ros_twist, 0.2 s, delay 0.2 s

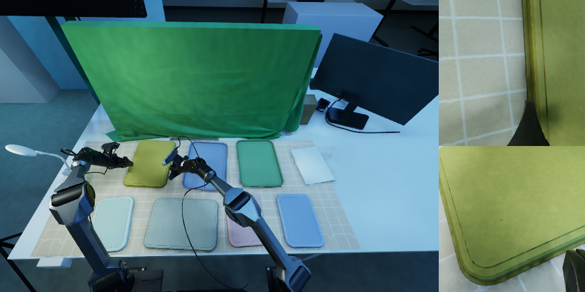R 467 194 53, 34 67 -66, 89 -46 -1, 0. L 484 425 57, 40 -31 -86, -8 -95 31, 54. Camera -43 -36 870, 63 -2 -78, 0 -100 2

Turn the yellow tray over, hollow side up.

right_twist: {linear: {x: -0.027, y: 0.003, z: -0.106}, angular: {x: -0.08, y: 0.11, z: -0.07}}
right_gripper: {position: 0.000}
left_twist: {linear: {x: -0.011, y: 0.000, z: -0.116}, angular: {x: -0.05, y: 0.24, z: 0.00}}
left_gripper: {position: 0.054}
